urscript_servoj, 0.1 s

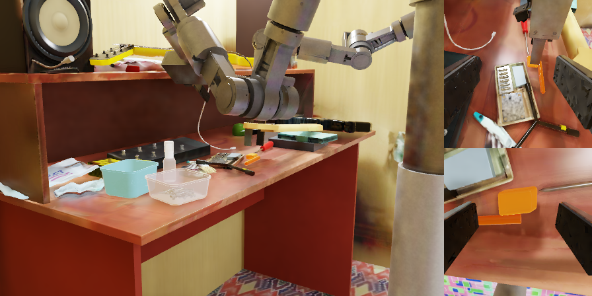R joints 155 -101 -130 -41 39 96 30, 524 -34 55, -1 14 -99, 8 -99 -14, 66. L joints -114 -90 110 -103 -50 89 42, 540 123 199, 15 -78 -61, -98 -19 -1, 63. Camera -222 1051 285, 62 -77 -19, -78 -63 0
servoj([2.7119, -1.7629, -2.2666, -0.7115, 0.6792, 1.6765, 0.5320]) # right
rq_move(75) # right
servoj([-1.9842, -1.5764, 1.9198, -1.7987, -0.8673, 1.5516, 0.7367]) # left
rq_move(83) # left

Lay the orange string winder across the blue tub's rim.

servoj([2.7050, -1.7769, -2.2752, -0.7014, 0.6548, 1.6659, 0.5814]) # right
rq_move(76) # right
servoj([-1.9831, -1.5818, 1.9244, -1.7955, -0.8623, 1.5518, 0.7296]) # left
rq_move(82) # left
